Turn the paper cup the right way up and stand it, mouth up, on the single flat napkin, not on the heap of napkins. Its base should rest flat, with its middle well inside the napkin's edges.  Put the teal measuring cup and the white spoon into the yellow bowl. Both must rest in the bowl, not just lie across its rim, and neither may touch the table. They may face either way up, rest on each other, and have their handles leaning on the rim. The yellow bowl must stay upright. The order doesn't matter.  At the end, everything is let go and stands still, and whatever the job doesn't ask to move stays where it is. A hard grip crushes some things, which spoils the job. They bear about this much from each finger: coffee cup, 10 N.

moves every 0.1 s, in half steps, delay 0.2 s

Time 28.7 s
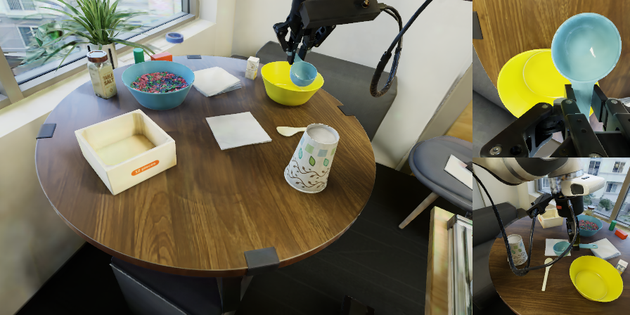C542 R543565415505595530403512478022e635481326

R533510577511534515490
R531510576512532513490
R527508575512530513490
R515504555510522512490
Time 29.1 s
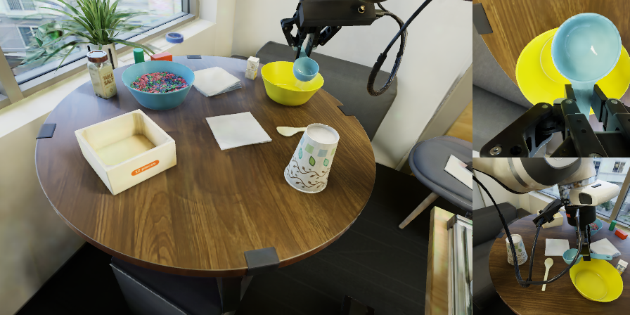C542 R549567425507594534400509496022e635482328

R511502549508518512490
R506500545508516512490
R507498543509516510490
R507500543507514509490
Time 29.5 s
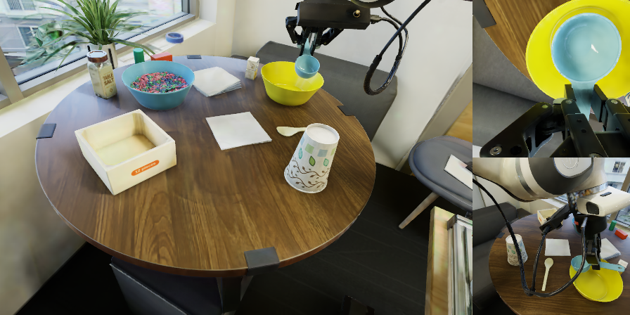C542 R552568432508593537400506508022e635482330

R505500538507510509490
R503500536505508508490
R502500533505508508490
R503500531505508508490
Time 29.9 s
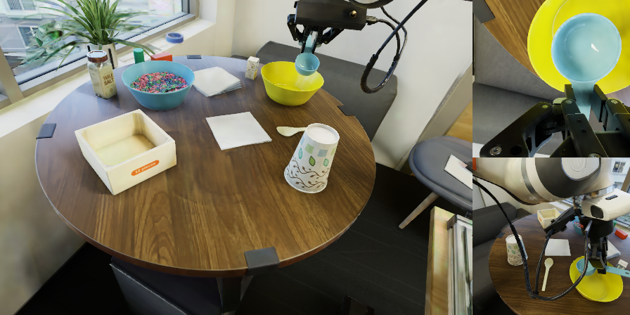C542 R554568436510592538401504514022e634483331

R503500531505508508490
R501500526505506508490
R498500521503502508490
R497498518503500508490
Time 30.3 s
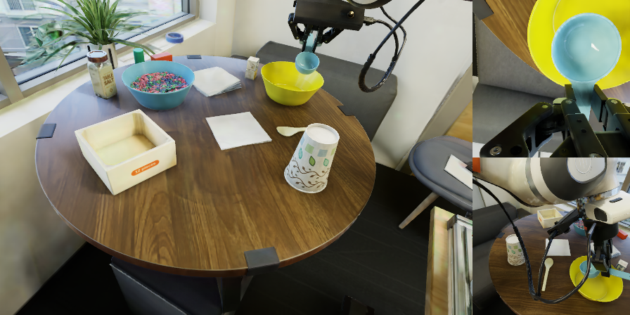C542 R555568438510592539402503519022e634483332

R496498516504500506490
R497498514504500506490
R495498513504500506490
R498500510
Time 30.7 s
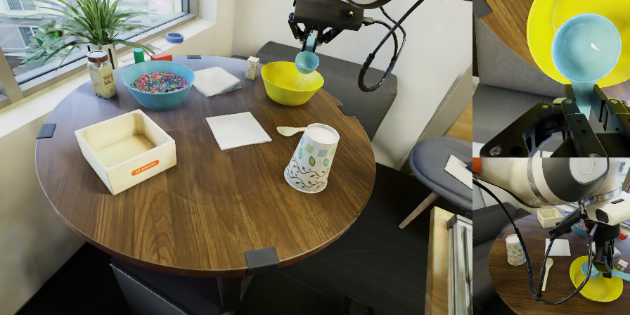C542 R555568439510591539402502519022e634484332

R500500506
hold
hold
R501502496
